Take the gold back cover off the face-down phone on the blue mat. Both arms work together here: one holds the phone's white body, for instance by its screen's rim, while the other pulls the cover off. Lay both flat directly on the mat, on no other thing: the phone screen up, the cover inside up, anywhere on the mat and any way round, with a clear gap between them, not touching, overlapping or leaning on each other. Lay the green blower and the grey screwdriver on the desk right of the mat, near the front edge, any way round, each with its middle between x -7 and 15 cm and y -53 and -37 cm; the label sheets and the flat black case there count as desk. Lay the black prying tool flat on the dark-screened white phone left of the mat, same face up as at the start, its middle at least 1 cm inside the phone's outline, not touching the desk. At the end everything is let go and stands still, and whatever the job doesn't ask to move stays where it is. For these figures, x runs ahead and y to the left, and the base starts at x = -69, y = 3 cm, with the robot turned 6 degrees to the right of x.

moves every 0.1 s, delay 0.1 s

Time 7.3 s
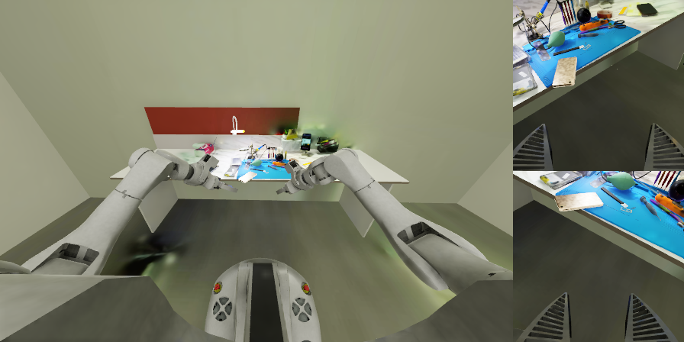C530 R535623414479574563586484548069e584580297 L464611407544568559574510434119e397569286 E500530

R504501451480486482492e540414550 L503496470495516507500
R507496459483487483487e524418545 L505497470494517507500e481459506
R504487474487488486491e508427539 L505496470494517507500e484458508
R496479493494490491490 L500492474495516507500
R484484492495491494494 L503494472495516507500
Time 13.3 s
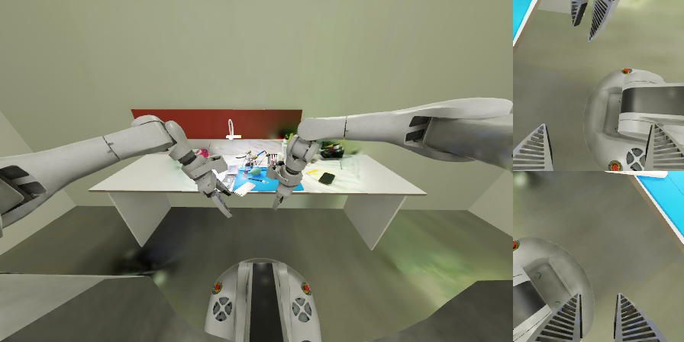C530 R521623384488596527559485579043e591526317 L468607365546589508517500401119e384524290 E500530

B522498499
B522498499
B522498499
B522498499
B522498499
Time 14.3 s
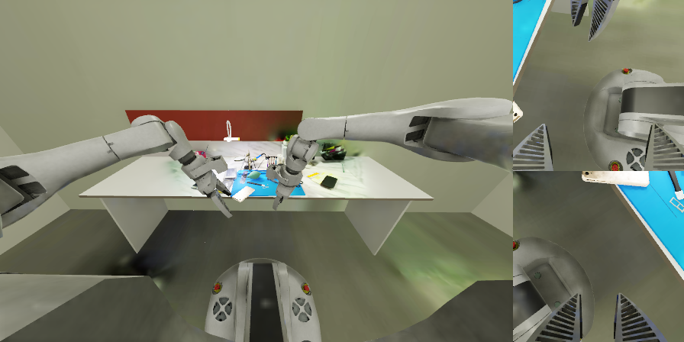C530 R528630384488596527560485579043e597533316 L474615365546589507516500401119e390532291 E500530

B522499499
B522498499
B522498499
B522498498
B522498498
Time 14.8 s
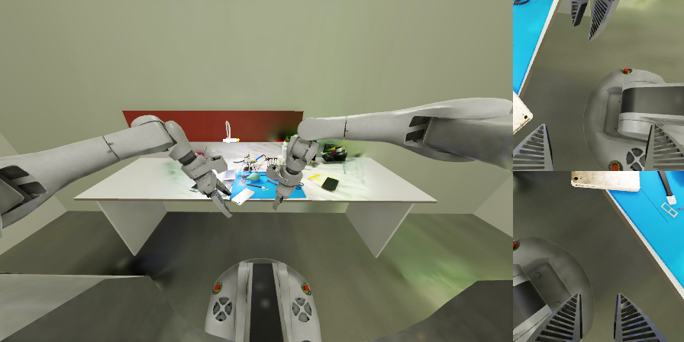C530 R527626385488596527559485579043e596529318 L473610366546589508517500401119e389527291 E500530

B522498499
B522498499
B522498499
B522498499
B522498499
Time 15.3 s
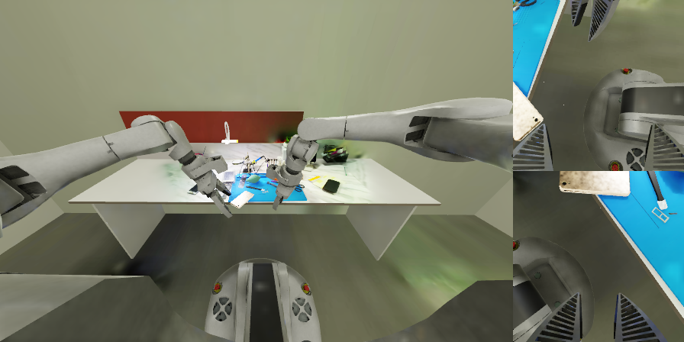C530 R526626386488596527560485579043e596529319 L473610367546589508516500401119e389527293 E500530

B522498499
B522498499
B522498499
B522498499
B522498499
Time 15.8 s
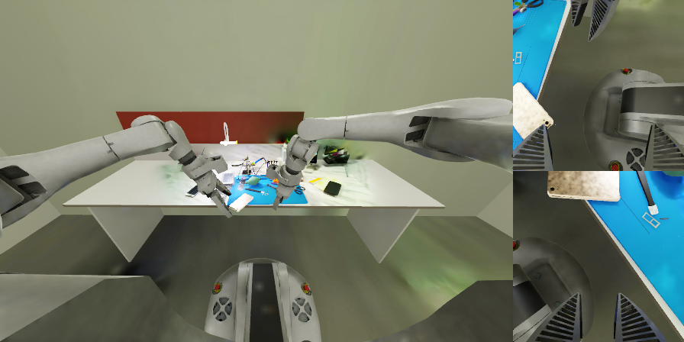C530 R527624391488596527559485579043e597527324 L474608372546589508517500401119e390526297 E500530

B522499499
B521499498
B521499498
B521498499
B522498499
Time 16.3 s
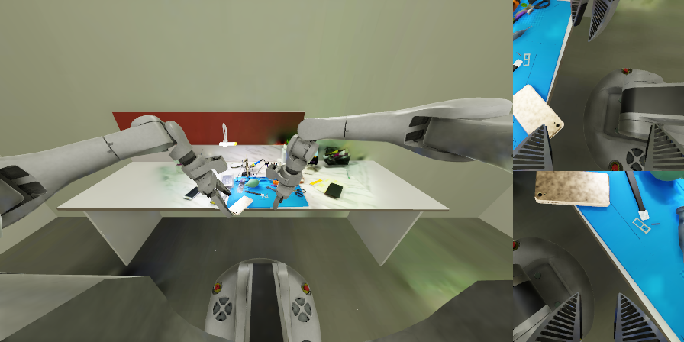C530 R525625388488596527560485579043e594528320 L472610369546589508516500401119e387527295 E500530

B522498499
B522498499
B522498499
B522498499
B522498499
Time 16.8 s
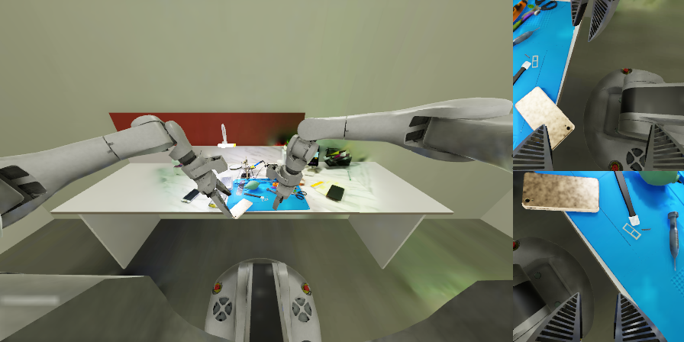C529 R527623387488596527560485579043e596526320 L473608369546589508516500401119e389525295 E500530

B522498499
B522498499
B522498499
B522498499
B522498498
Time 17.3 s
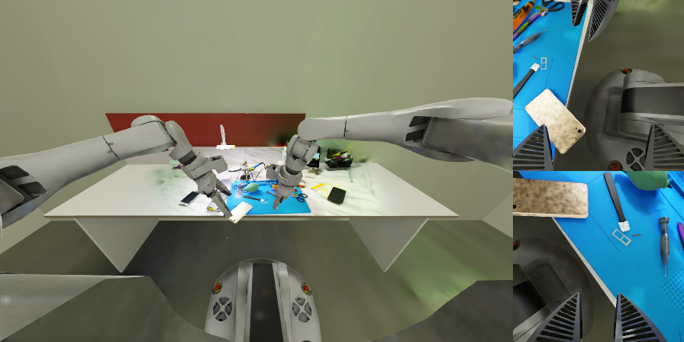C529 R528625389488596527559485579043e598528322 L475609370546589508517500401119e391526295 E500530

B522498498
B522499499
B522499499
B522499499
B522498499
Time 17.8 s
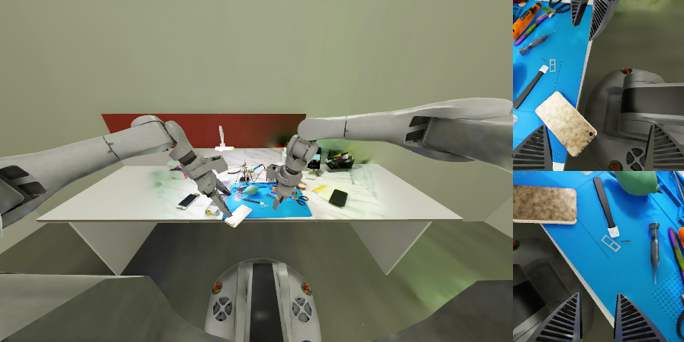C530 R527626387488596527559485579043e596529320 L473610369546589508517500401119e389527294 E500530

B522498499
B522498499
B522498499
B521498499
B521498499
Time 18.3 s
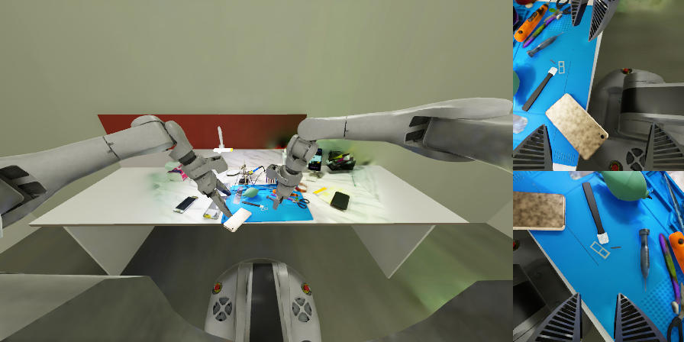C530 R526626387488596527560485579043e596529320 L473610368546589508517500401119e389528294 E500530

B521498499
B522498498
B522498499
B522498499
B522498499
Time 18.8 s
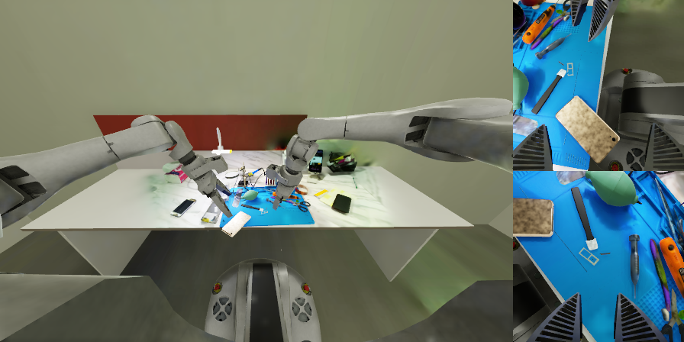C530 R526621388488596527559485579043e596524320 L473606369546589508517500401119e389523294 E500530

B522498499
B522498499
B522498499
B522499498
B522499498
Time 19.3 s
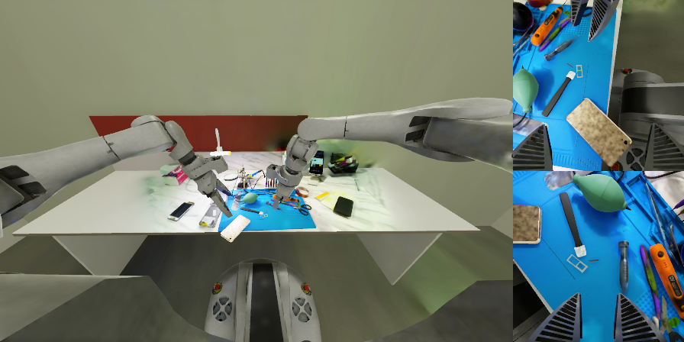C530 R523623382488596527559485579043e593526315 L470608363546589508517500401119e386525288 E500530

B522499499
B522498499
B522498499
B522498499
B522498499
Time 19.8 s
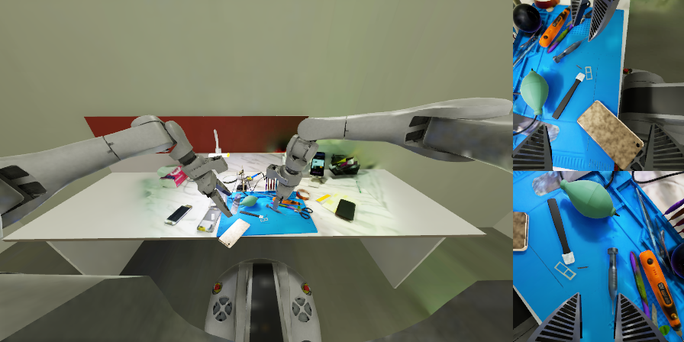C530 R524629388488596527559485579043e594532321 L471614369546589508517500401119e387531294 E500530

B522498499
B522498499
B517498499
B511499499
B507499499
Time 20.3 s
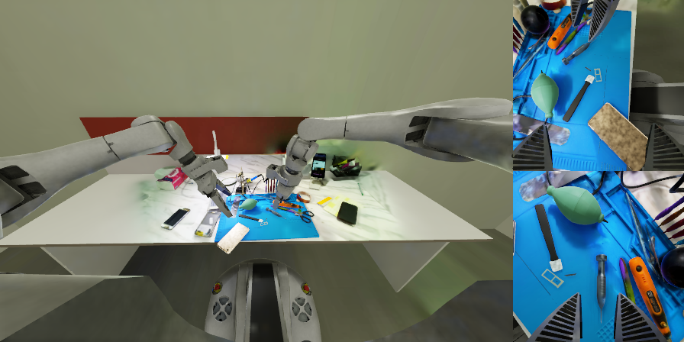C530 R524628387488596527560485578043e593531318 L471613368546589507516500401119e386530294 E500530

hold
hold
hold
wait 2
R499504501
R499508502
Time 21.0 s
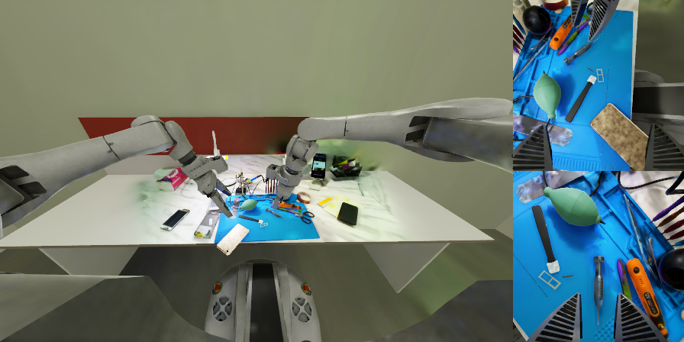C530 R525625387488595527560485578043e594528319 L472610368546589507516500401119e387527294 E500530

R499519504500501500500
R498527504
R498521502e497502501
R498517501499501501500e497500502
R496512506
